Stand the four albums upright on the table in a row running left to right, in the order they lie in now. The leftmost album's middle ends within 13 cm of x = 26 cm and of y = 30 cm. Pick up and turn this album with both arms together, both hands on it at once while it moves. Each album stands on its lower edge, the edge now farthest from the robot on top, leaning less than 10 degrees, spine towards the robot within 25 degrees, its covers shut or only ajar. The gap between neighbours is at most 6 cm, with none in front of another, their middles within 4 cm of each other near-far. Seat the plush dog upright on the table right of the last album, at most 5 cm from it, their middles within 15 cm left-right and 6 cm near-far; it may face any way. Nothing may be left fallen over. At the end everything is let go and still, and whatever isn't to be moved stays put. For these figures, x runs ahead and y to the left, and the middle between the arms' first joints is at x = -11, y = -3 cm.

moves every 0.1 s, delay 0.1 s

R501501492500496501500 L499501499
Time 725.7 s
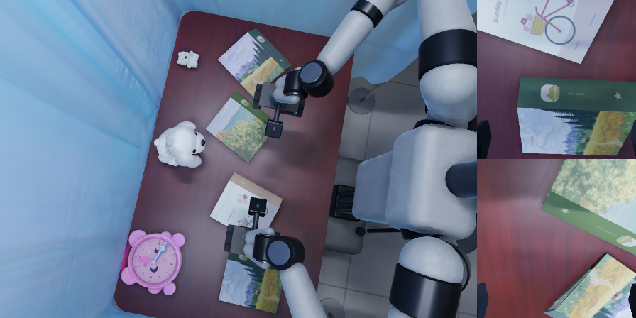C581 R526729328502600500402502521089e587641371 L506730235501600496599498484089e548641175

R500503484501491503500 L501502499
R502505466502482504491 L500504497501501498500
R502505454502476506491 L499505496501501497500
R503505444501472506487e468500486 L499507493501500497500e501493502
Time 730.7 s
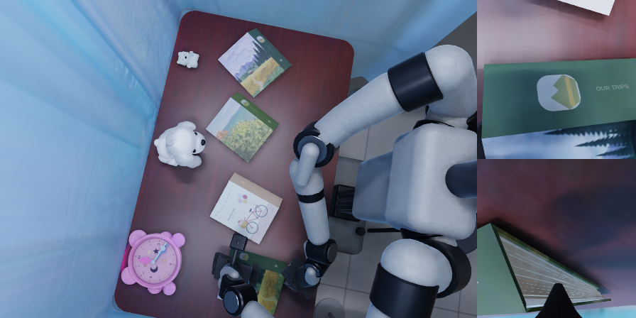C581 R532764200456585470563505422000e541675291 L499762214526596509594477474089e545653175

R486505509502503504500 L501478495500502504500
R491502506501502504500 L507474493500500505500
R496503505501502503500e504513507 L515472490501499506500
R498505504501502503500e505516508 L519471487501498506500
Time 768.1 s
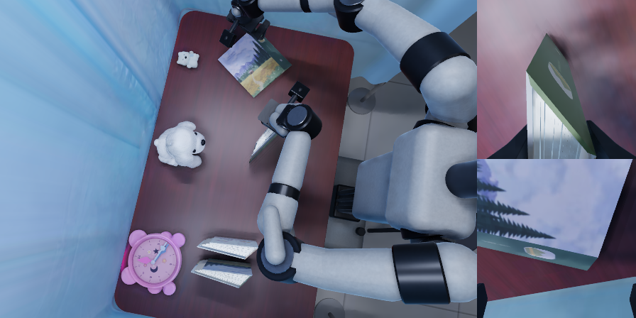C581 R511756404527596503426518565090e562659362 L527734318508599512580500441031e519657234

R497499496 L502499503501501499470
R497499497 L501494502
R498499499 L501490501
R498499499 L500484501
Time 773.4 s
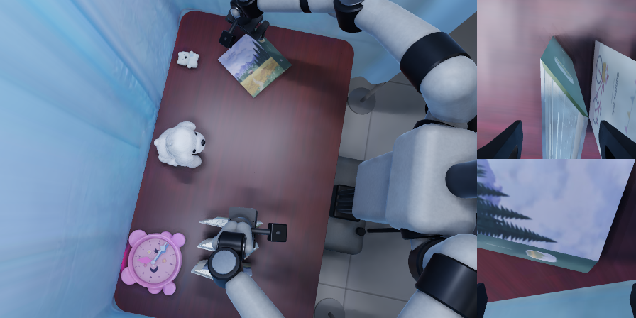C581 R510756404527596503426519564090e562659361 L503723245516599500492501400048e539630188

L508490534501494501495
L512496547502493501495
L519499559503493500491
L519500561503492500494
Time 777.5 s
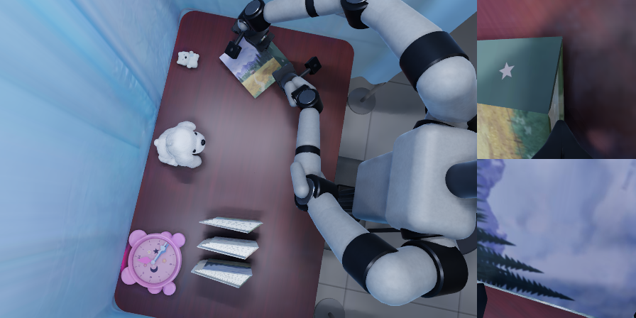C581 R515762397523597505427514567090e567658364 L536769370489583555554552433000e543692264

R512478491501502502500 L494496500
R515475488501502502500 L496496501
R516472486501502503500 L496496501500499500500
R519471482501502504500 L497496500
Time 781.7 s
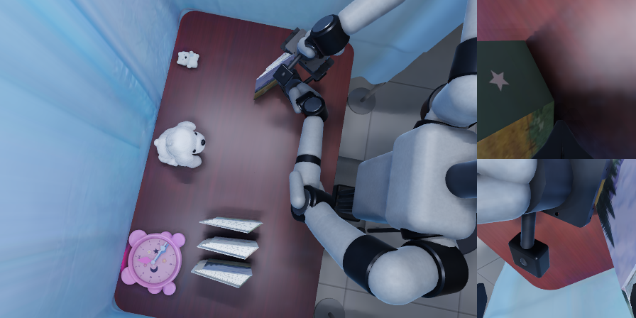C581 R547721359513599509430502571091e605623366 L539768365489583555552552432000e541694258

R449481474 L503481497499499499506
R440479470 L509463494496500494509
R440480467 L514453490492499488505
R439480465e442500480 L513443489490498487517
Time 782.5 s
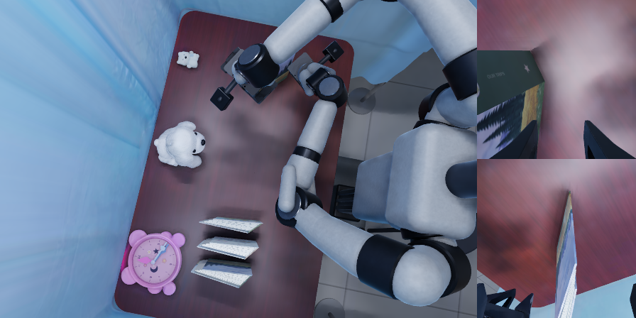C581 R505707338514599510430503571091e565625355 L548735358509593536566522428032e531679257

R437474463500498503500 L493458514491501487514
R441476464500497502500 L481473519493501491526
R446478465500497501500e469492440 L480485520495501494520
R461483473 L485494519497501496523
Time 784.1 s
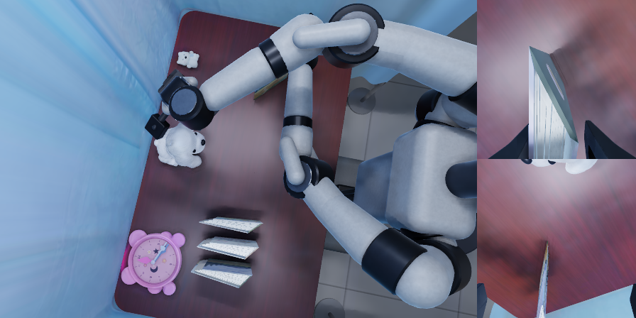C581 R472695319512599510429501570091e544622324 L538732370525594522568499426026e534669272

L502501502501501500478
L502500502501500500479
L502499502501500500479
L502496501
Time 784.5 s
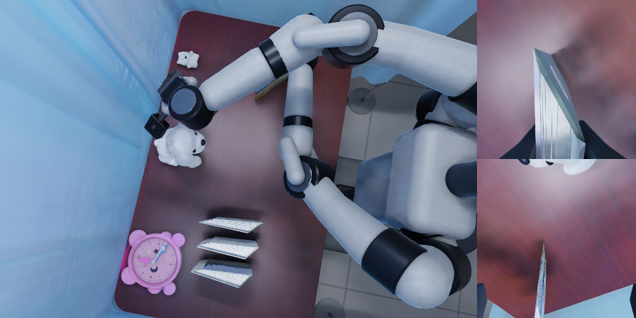C581 R472695320511599510429501570091e544622323 L538732370525594523568500426022e534669272

L502491502
L501485502
L499480502
L500481502
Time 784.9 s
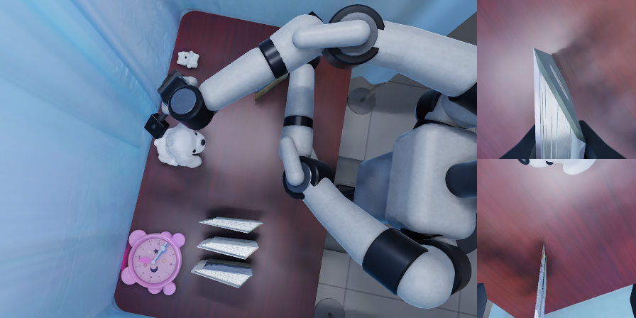C581 R472695320511599511429501570091e544621323 L538730370524594523568501427022e534668272

Re501496496 L501487502
Re502496496 L501493501
R500498499 L500495501
L501496501
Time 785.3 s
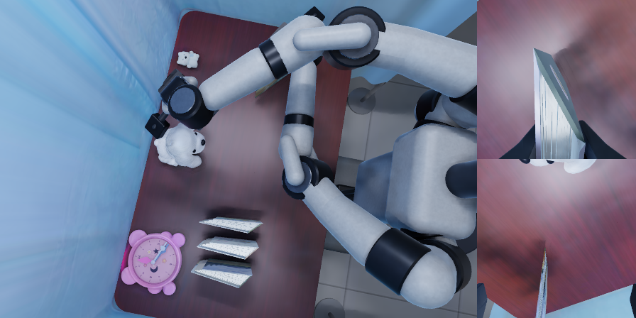C581 R472695320512599510429501570091e544621322 L538726370524594524568501426022e533667272

L501496502
L501496502
L501496501
L500498501
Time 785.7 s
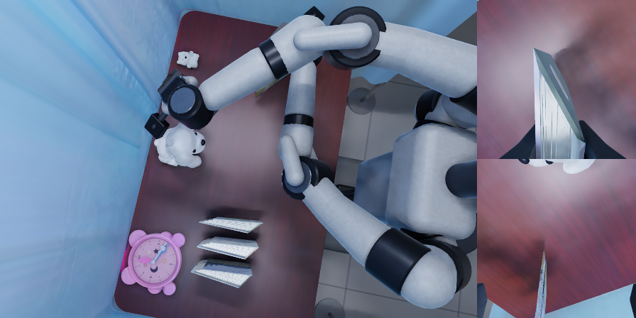C581 R472695320511599511429501570091e544621322 L538726370524594524568501426022e533667272

hold
hold
hold
hold
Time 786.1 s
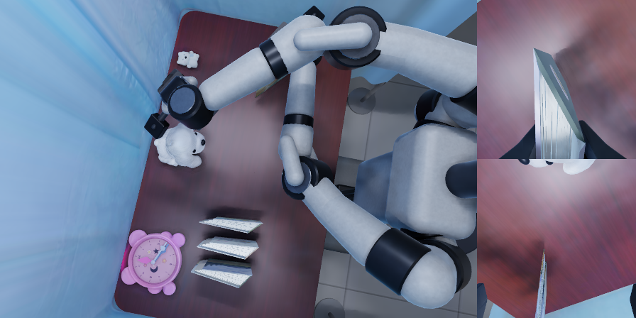C581 R472695320511599511429501570091e544621322 L538725370525594524568501426022e533667271

L498500491500503500490
L495500482500505500490
L488502465499508500490
L481504451499510500490
L477505441499512500490
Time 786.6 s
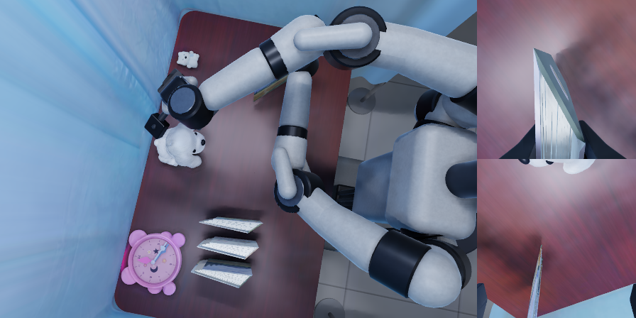C581 R472695320511599511429501570091e544621322 L537724362527594522560501420022e528667262

L475506436499513501490
L476505435499513501490
L476503436499513500490
L477503436499513500490
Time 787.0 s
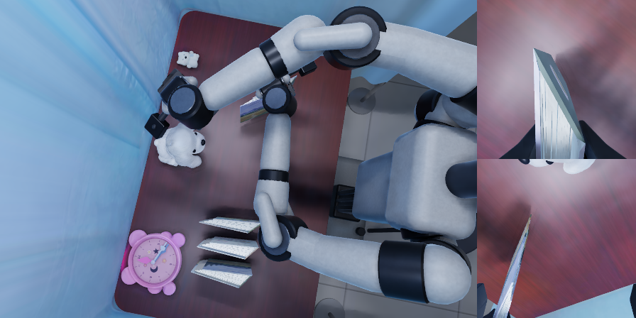C581 R472695320511599511429501570091e544621322 L529725337531594516542501409022e520666240

L477503436499513500490
L479502436499513500490e501478451
L479502436499512500490e505476455
L479501436499513501490
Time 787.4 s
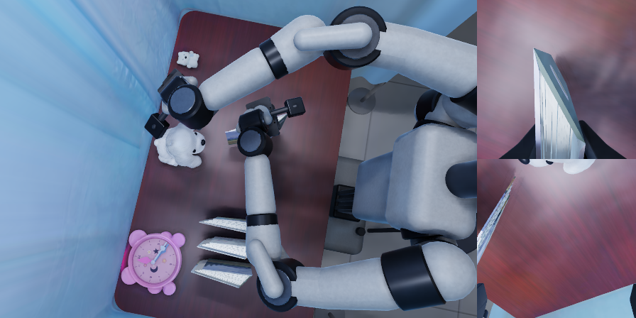C581 R472695320511599511429501570091e544621322 L520725313534594508522501403022e520660220

L481503436500513500490
L480502436500513500490
L479501437499513500490e511480472
L481503438499512500490e511479478
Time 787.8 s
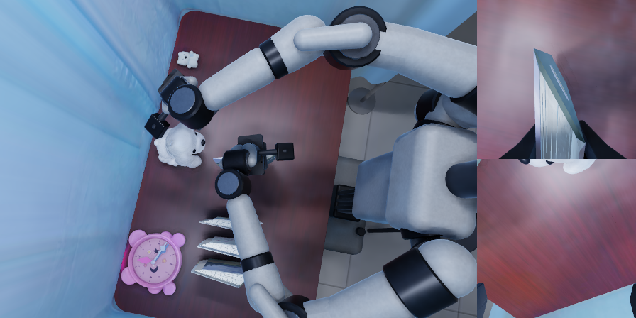C581 R472695320511599511429501570091e544621322 L513726288534594502501502400022e523654204

L482502440499511500490
L488505448500506500490
L492508455500502500490
L495511469
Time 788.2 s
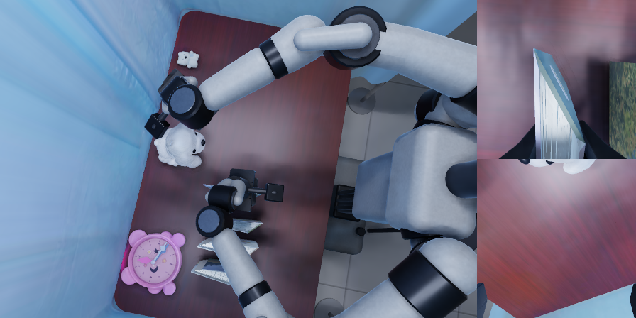C581 R472695320511599511429501570091e544621322 L507727265533594496487500401022e527648197

L499513481e503497497
L501514492e500499502
L502513497
L501507502501500500521
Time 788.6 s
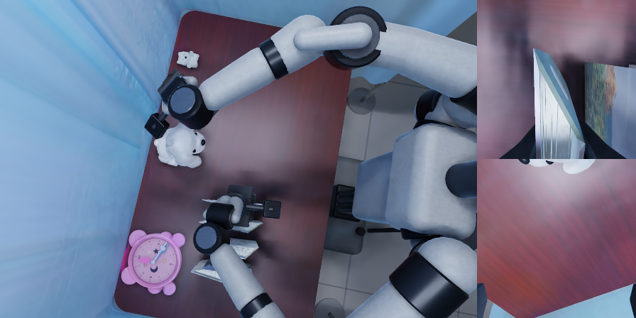C581 R472695320511599511429501570091e544621322 L505731257533594495488499401022e529647194

L503504502501500499521
L502503501500500499518
L502503501
L502503500
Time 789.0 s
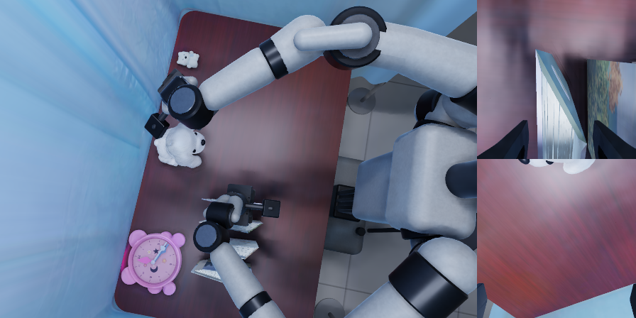C581 R472695320511599511429501570091e544621322 L505732258533594495487500401041e528648195

L502503499
L502502499
L502502499
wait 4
R497503498498497501500 L501491500
R495506496497494501500 L501481500
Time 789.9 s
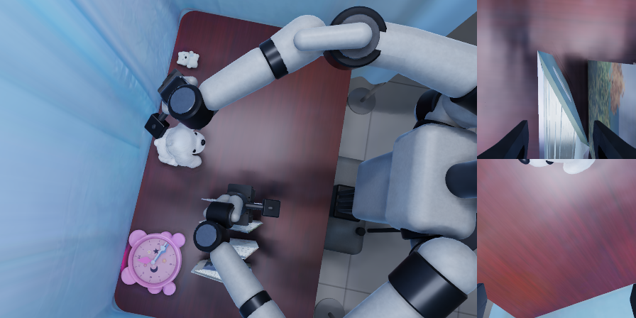C581 R472695320511599511428500570091e544621323 L506732258534594496487500401041e528647195

R491511493494491502500 L498467499
R488516490492488502500 L496459497
R485520488491484503500 L495466487500501502509
R483523486490481504500 L494475478499501502509e511475494
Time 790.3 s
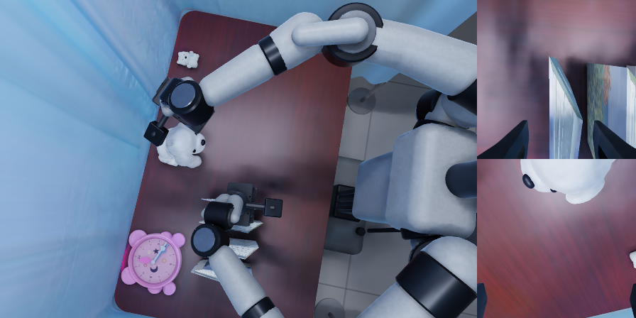C581 R467699316507600503418504557091e544623325 L506721258535594497487501401043e530641193

R482523486489481504500 L490482460499500501522e514477490
R482524487489481504500 L486482450500500501519
R485521490491484503500 L485484446500498501526
R487518494493488502500 L487485447499498501518
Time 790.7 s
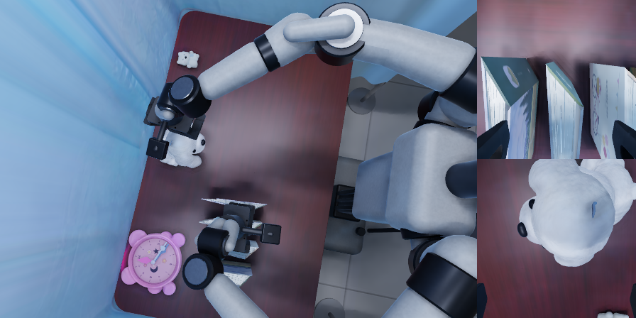C581 R460708308502599489405505530091e542630329 L503715242535594496486501401070e535634189

R491512496495492501500 L489486462499499502515
R495509494496494501500 L491489474499500502508
R499505495498496500500 L495493488e502492503
R500502499 L497496497e500493504
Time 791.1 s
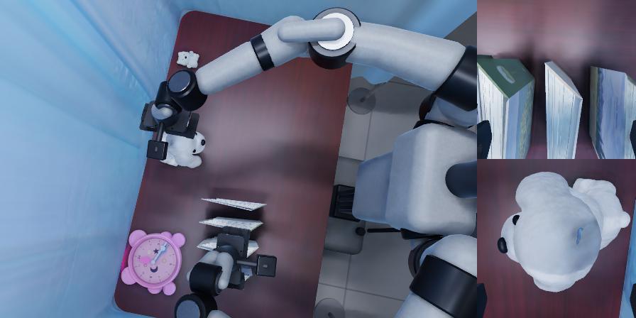C581 R456712307500598482402503519091e541634330 L500711228535594496488500401088e539632185

L498496502
L498497503
L499498502
L499498502
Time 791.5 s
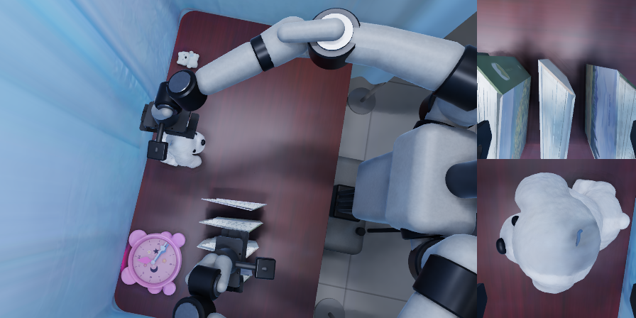C581 R456712307499598482402503518091e541634330 L500711227534594496488500401088e539630186

L499498501
hold
hold
hold
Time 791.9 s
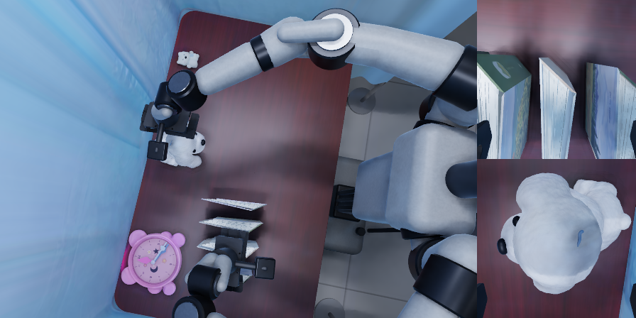C581 R456712307500598482402503518091e541634330 L499710227534594496487500401088e539630186

hold
R500510498
R499519497
R499530495
R498535493
R499535492
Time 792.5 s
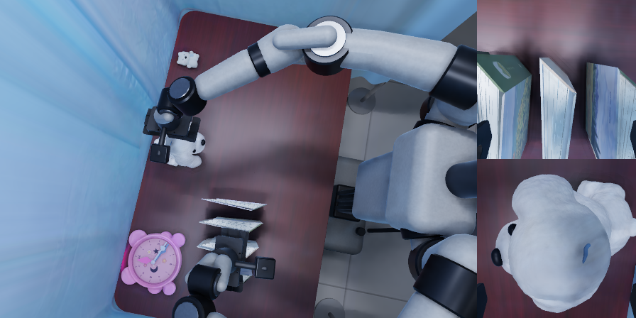C581 R456721306501598482402505518091e539639328 L499710227534594496487500401088e539630186

R499534492
R498528493
R498523494
R498512496
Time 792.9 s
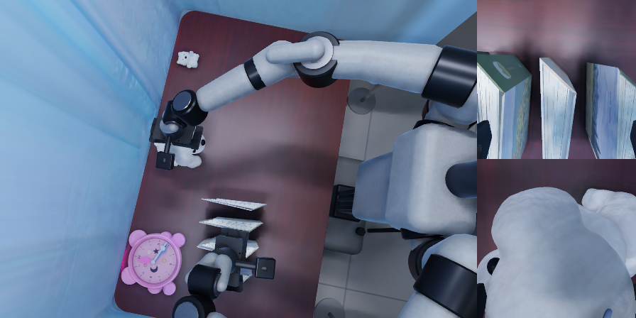C581 R456733303502598482402505518091e537646326 L499710227534594496487500401088e539630186

R498506499
R498503500
R498503501
R499502501500501501460
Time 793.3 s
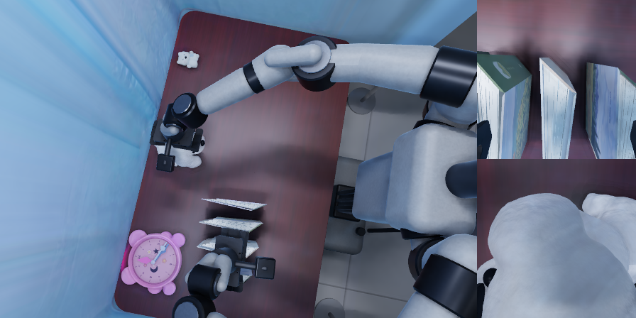C581 R456735302502598482402505518091e536648325 L499710227534594496487500401088e539630186

R499502501500501501460
R499496501500501501460
R500489500500500500460
R499480501500500500460
